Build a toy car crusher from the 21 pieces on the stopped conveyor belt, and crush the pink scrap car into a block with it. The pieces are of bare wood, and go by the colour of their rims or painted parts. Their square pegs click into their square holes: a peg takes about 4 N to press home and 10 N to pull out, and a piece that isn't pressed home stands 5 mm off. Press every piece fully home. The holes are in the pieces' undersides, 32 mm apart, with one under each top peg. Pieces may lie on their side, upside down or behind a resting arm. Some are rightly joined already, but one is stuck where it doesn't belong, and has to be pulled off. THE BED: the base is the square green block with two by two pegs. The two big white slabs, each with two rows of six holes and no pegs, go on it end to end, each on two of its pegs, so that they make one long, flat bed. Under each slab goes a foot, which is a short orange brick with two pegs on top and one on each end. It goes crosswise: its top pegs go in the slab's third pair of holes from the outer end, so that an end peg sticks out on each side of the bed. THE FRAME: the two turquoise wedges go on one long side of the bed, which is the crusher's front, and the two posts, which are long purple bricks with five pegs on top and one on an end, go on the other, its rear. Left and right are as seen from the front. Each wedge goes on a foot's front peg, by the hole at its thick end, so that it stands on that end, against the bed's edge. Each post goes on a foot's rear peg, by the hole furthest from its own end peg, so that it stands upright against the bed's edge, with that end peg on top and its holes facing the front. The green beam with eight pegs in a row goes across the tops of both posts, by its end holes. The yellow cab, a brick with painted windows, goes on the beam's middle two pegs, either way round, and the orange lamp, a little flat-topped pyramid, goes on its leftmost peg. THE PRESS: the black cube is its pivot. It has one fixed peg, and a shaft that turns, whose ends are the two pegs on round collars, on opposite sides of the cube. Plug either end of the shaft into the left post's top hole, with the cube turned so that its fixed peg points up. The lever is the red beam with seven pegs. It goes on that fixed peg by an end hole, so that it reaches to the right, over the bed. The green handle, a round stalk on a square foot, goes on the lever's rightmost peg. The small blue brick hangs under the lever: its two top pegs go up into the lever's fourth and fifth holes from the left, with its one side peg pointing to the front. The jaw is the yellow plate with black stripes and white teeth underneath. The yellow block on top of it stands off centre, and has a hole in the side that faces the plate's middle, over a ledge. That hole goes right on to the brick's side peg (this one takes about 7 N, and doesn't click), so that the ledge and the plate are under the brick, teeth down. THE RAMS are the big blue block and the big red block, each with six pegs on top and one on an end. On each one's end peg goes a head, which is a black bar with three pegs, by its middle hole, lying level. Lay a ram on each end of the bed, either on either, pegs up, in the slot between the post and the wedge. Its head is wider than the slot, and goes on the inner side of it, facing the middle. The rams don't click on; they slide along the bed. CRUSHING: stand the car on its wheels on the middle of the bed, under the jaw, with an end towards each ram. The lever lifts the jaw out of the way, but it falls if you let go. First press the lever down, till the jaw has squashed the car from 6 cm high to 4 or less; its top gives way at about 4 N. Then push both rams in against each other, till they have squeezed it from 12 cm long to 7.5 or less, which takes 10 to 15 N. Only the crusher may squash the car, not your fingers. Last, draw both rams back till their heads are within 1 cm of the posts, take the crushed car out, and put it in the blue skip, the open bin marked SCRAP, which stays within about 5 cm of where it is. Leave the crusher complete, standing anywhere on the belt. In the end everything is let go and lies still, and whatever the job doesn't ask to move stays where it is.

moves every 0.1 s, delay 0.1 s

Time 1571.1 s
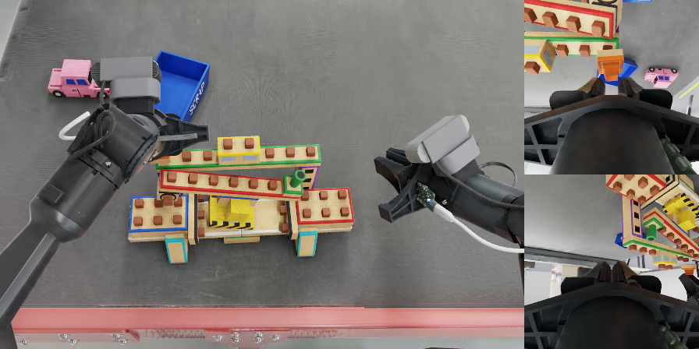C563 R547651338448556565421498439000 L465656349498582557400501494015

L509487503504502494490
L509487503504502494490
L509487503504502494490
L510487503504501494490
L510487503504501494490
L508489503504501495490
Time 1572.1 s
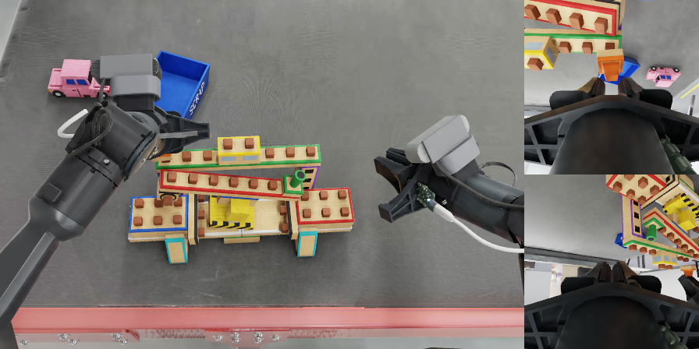C563 R547651338448556565421498439000 L466655349499582558400503495015

L507492502503501496490
L507492502503501496490
L507492502503501496490
L507492502503501496490
L507492502503502496490
L507492502503502496490
L506492502503501497490
L506492503503501497490
L506492503503501497490
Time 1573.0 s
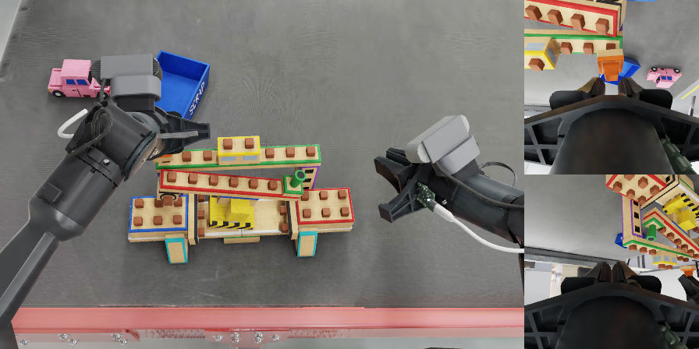C563 R547651338448556565421498439000 L466655349500582557400503495015

L505492502503501497490
L505493502503501497490
L505493502503501497490
L505496503502502497490
L504498503501502498490
L504500504500502497490
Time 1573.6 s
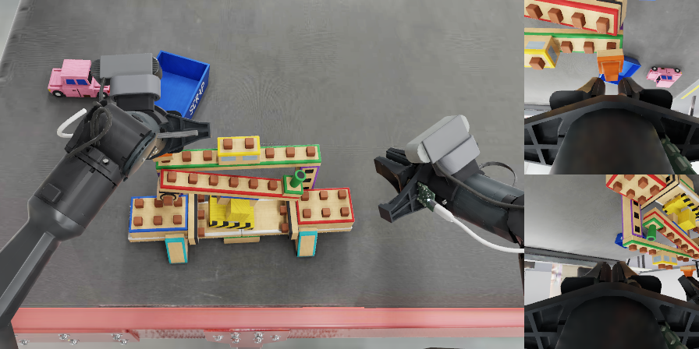C563 R547651338448556565421498439000 L466654349500582558400504495015

L504502504500503497490
L504500504501502497490
L505498503502502498490
L505497503502502498490
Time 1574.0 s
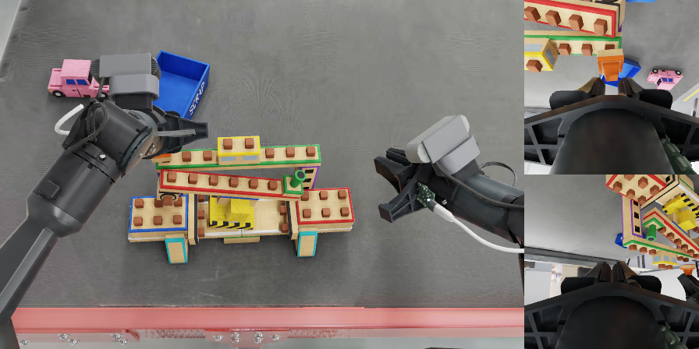C563 R547651338448556565421498439000 L466656349501583556400504496015

L505497503502502498490
L505497503502501498490
L505497503502501497490
L505496502502501497490
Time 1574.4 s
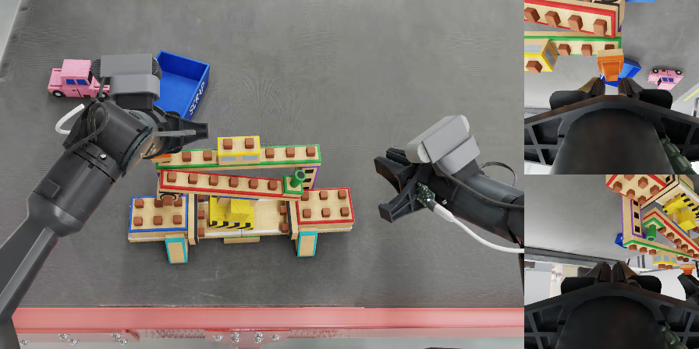C563 R547651338448556565421498439000 L466656349501583556400504496015

L505496502502501497490
L505496503502501497490
L505496503502501497490
L505496502502501497490
L505496502502501497490
L505496502502501497490
L505498502503500499490
L504501503503499500490
L504504502
L503505501501499500490
L503506501
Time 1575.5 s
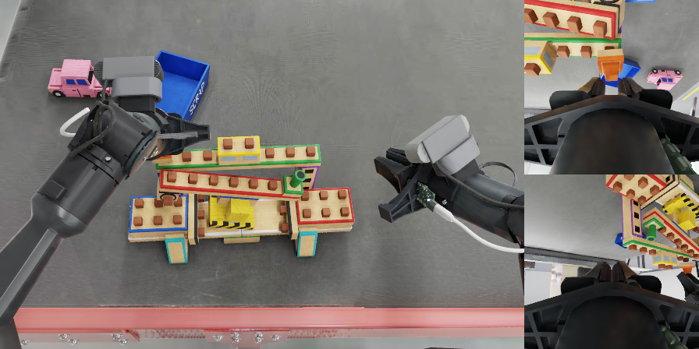C563 R547651338448556565421498439000 L466657350500583556400503496015

L504506500500500500490
L504507497499500500490
L505506494498500499490
L507505492497500498490
